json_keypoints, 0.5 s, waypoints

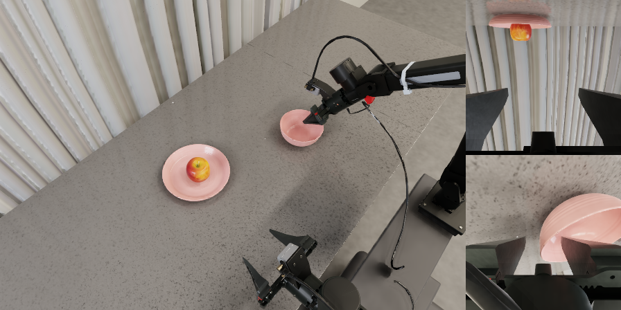R 430 -189 38, 52 28 -81, -12 96 25, 52. L 243 254 116, 100 2 -4, -2 100 -1, 84. Camera 105 472 792, 42 -42 -81, -71 -71 0
{"right": {"points": [367.3, -222.8, 134.4, 434.0, -223.6, 28.4, 425.3, -154.8, 46.7]}, "left": {"points": [123.2, 251.9, 121.3, 242.3, 305.6, 115.5, 244.0, 201.9, 116.7]}}

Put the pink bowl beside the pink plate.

{"right": {"points": [370.6, -220.8, 131.3, 435.3, -197.3, 32.5, 433.1, -178.1, 37.6]}}
